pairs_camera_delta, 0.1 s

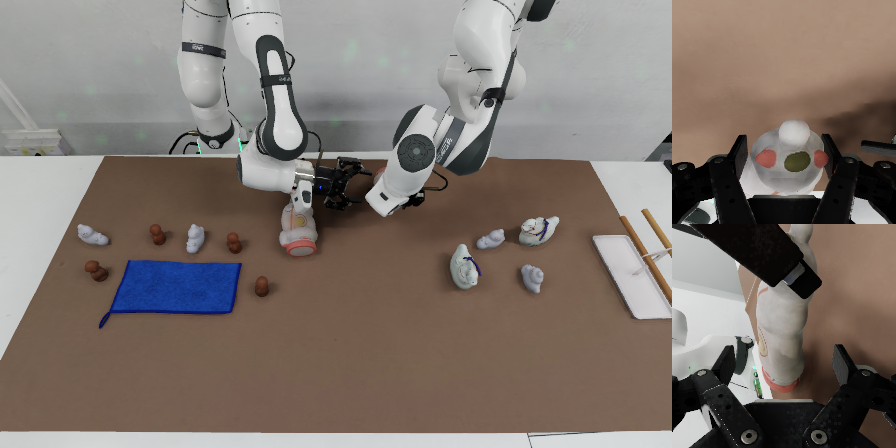R 82 -101 1046, 91 9 41, -29 83 48, 84. L 149 -52 1026, 1 23 97, -100 -5 2, 66. Camera 875, 2 -60 -80

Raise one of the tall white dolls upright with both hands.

R: position x=+11 y=+1 z=+6 rotation rx=+0.0 ry=-0.1 rz=+0.0 grip=+1 | L: position x=+0 y=+0 z=+0 grip=-40
